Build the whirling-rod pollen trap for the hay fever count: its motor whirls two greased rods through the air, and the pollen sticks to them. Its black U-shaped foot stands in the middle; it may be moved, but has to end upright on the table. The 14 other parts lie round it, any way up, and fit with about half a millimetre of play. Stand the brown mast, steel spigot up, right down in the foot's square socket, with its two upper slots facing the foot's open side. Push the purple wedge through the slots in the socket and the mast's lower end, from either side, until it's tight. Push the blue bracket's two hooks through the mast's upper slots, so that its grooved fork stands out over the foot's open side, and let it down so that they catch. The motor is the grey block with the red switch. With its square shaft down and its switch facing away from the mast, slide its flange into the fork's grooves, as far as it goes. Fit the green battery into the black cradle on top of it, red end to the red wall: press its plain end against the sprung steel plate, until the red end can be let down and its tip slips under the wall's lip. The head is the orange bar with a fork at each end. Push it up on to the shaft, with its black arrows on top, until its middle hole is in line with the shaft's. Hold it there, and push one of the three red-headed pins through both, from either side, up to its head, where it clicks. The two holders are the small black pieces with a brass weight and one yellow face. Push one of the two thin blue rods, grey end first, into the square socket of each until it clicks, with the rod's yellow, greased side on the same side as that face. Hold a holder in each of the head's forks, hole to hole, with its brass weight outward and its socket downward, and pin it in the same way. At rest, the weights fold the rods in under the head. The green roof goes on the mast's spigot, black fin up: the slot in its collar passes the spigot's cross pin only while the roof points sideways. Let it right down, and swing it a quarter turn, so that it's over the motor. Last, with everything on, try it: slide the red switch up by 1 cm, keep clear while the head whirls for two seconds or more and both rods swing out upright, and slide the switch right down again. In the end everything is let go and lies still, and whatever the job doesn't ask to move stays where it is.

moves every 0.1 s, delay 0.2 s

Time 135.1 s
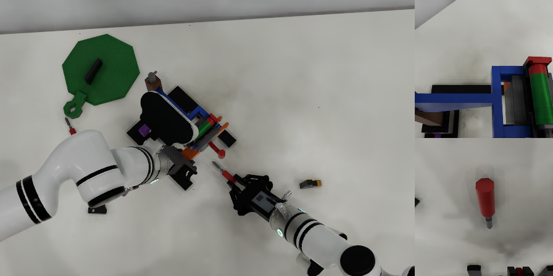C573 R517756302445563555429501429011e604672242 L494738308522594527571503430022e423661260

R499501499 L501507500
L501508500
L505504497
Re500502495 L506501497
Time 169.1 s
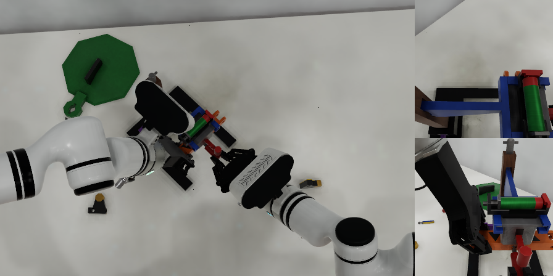C573 R508733309446564555570499571011e604663258 L493734310523594526571501430022e421639270

R494500506e494495512
R497499504
hold
hold
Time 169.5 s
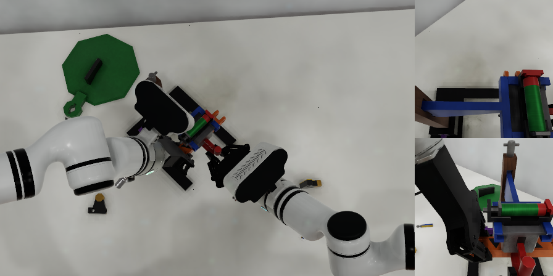C573 R506733311446564555570499571011e602662261 L493734310523594526571502430022e421639270

hold
L500500500500500500514
R500500500 L500500500500500500510
L498492498500500500508
L495485496
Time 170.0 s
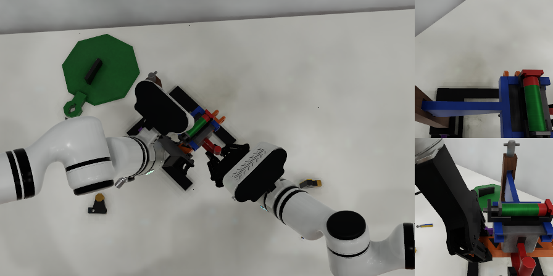C573 R506733311446564555570499571011e602662262 L493734310523594526571502430027e421639270

R500500500500500500514 L493481497
R500500500500500500510 L492482497
R504495495500500500507 L494489499
R509490491 L495497502
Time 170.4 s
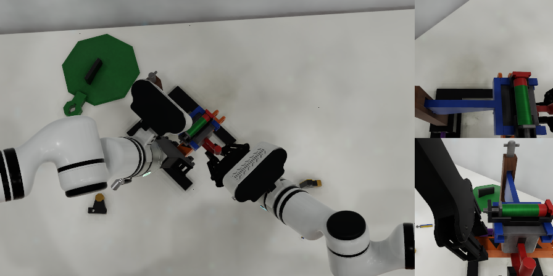C573 R506732311446564555570498571016e602662262 L493728308524594526571501430031e419636270

R513489490e512489499 L497500501
R515490490e513489498 L497500501
R523492490498492497511 L497500501
R532496490496485495511 L497500501
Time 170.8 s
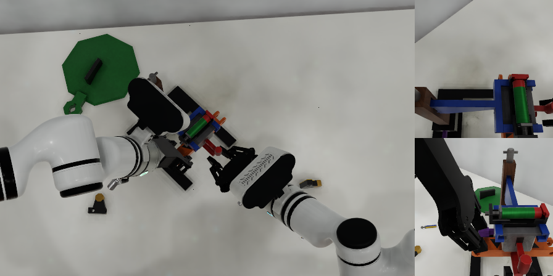C573 R508728307445563555570499571020e606658261 L492726308524594526571501430031e418634269

R541498495497485493507 L498500501
R542497496498486495500
R539497495498488496500
R540498494498488496500e513459494
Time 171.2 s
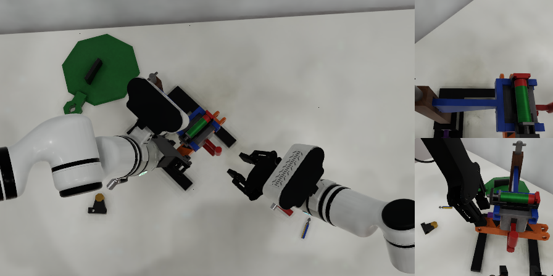C573 R517726303440568542558500582030e614644263 L492726308524594526571501430031e418634269

R539497493497487496500e511466491
R539498494499487495500
R538497493498487497500
R539498490497486498500
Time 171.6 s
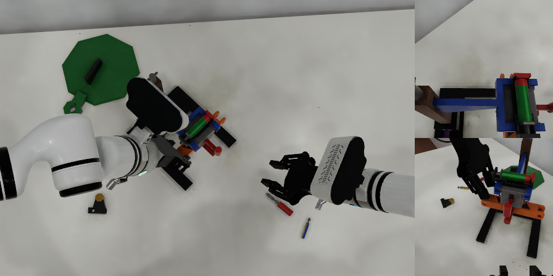C573 R533725299436572526539502592030e620627260 L491726308524594526571501430031e418634269

R534500493497489498500
R520506497499493492500
R510510501501494486500
R505511507504493484500
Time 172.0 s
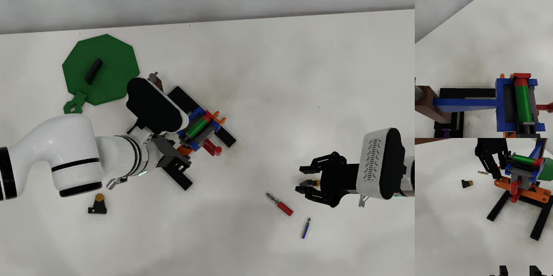C573 R546725295436575512523504597030e622623257 L491726308524594526571501430031e418634269

R505512511505492484500
R504513511504491484500
R501513511504491484500
R504516507503489484500
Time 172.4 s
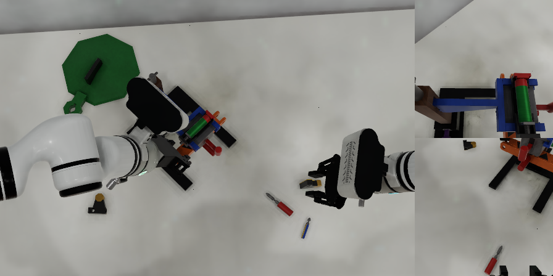C573 R551731296454588509517499599030e614615267 L491726308524594526571501430031e418634269

R505517503502488484500
R506517505501490483500
R505517505500490484500
R502511502500494491500
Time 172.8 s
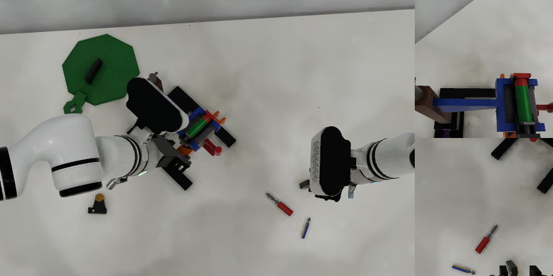C573 R554738299475597506506495600030e606617276 L491726308524594526571501430031e418634269

R502510501499496492500e491516506
R506511501499495490500e490519506
R505512500499496491500
R504508498499497494500
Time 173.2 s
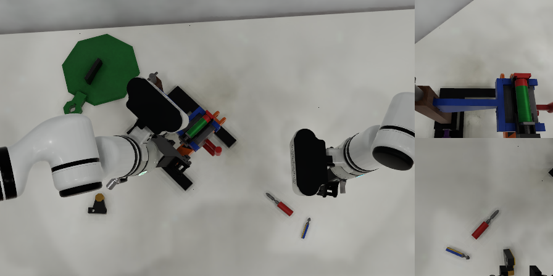C573 R555742301490599505496495600030e599621281 L491726308524594526571501430031e418634269

R501506501499497495500
R503506501499497494500e494519501
R502507500499497493500e495523500
R506510497498498493500
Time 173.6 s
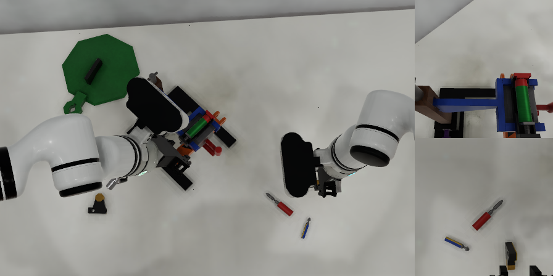C573 R557745301498600503492497600030e594625283 L491726308524594526571501430031e418634269

R505509497498497493500
R500504500499498496500
Re500508499
Re504506497
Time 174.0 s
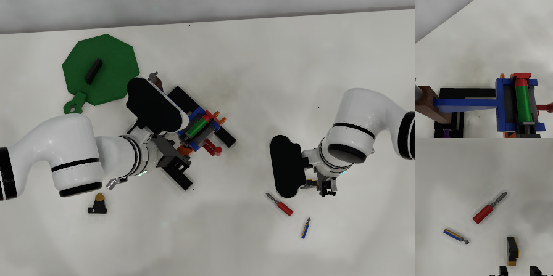C573 R558748302508600502487499599030e591632284 L491726308524594526571501430031e418634269

R503501497
R502501498
hold
hold
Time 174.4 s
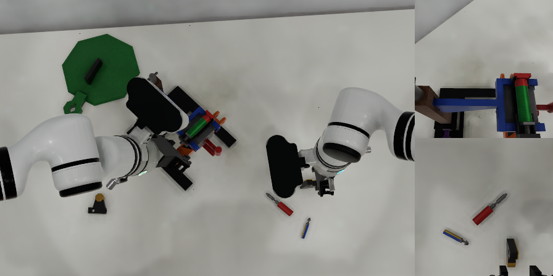C573 R558748302509600502487499599030e590634284 L491726308524594526571501430031e418634269

hold
R493509499
R488517499
R487519497e494526496
R491516498e499526493
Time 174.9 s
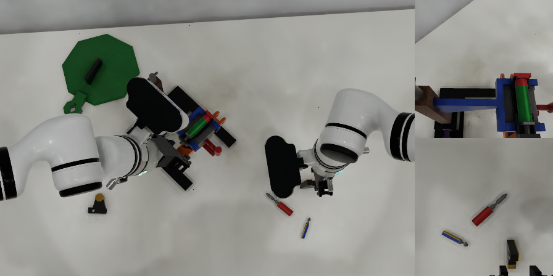C573 R557750302509600502487499599030e590636284 L491726308524594526571501430031e418634269

R498516495
R500514496
R498509499
R499507499e503512494
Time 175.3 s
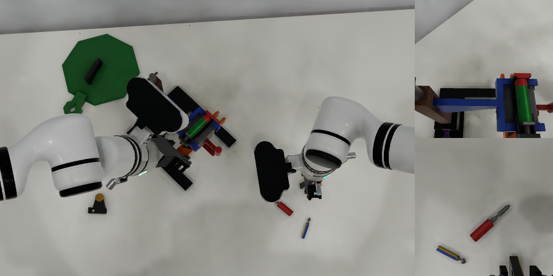C573 R554757301509600502487500599030e587644282 L491726308524594526571501430031e418634269

R500507499e504513493
R503509497
R502509498
R500507500
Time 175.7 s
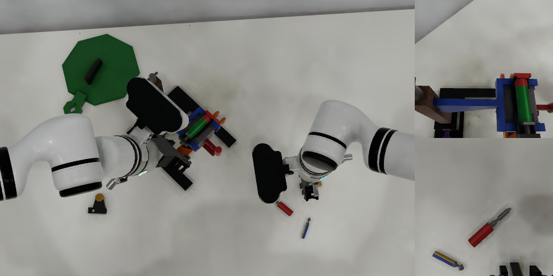C573 R554760301509600502487499599030e587648281 L491726308524594526571501430031e418634269

R500504499500500501470
R501501500500500501470
R501500500500500500482
R500500500500500500489
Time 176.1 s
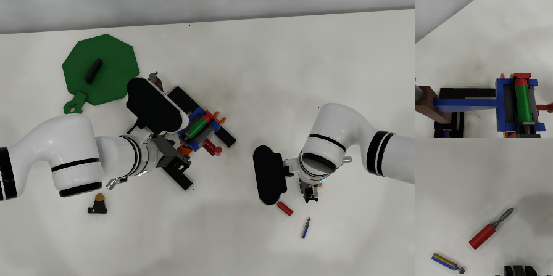C573 R554762301509600501487500599015e587649280 L491726308524594526571501430031e418634269

R500500500500500500489
R500500500500500500489
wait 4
R500487500 L504499495503502494494
R500474500 L508498489506504488494
R501480503502511500490 L507500486505503488500
R502493503503523500490 L505500488504502491500
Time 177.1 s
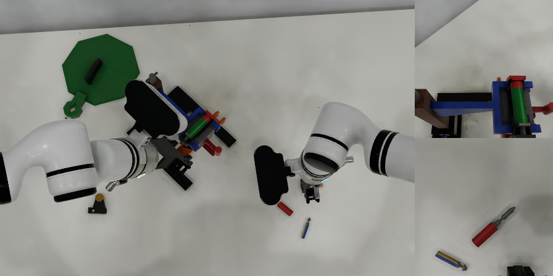C573 R554759300508600501487500599012e588648280 L493725307529591528570500428028e415635267

R502499501502526500490 L506499489504502492500
R501500500502526500490 L507499489503502492500
R501501500502526500490 L507500489503502492500
R501501499502525500490 L507500489504502492500
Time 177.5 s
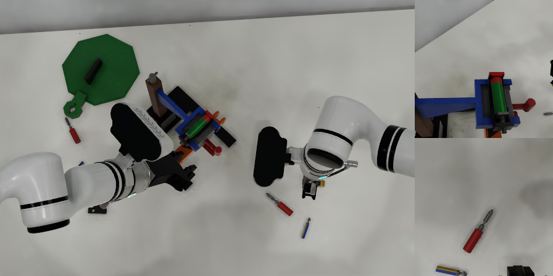C573 R554755302508600502519497598012e590647280 L495725303542585533567496426026e407641260

R501500500502526500490e501511494 L507500488504502492500
R501500500502526500490e501512494 L509499488504502491500
R502502498502526500490 L509499488504502491500
R502502498502526500490 L509500487503502491500
